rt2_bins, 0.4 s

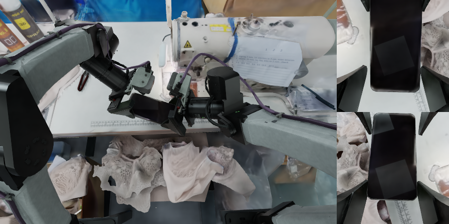R 315 -4 76, 28 86 -42, 95 -32 -4, 76. L 351 88 81, -24 -64 -73, -94 33 2, 87. Camera 79 14 575, 43 -4 -90, -5 -100 2

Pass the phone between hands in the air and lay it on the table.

0 128 128 128 128 128 128 153 126 121 129 129 128 128 0
